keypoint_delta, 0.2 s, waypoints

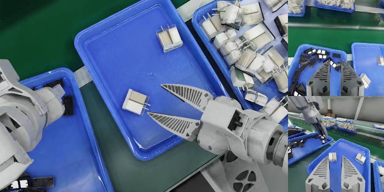R 37 684 126, -73 56 40, 44 -6 90, 53. L -201 692 141, -7 93 37, 86 -13 49, 44. Camera 767, 0 98 20, 100 0 0

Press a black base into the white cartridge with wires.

R493504503501499502497500495 L501505509506504491495500493
